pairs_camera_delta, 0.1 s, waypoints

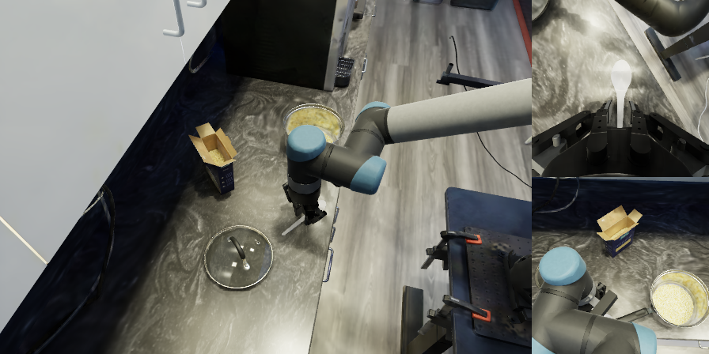R 97 98 964, 7 58 81, 64 60 -48, 28. Camera 836, 0 -63 -78

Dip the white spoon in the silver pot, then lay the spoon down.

position x=+0 y=+3 z=+3 rotation rx=+0.1 ry=+0.5 rz=+0.4 grip=+1
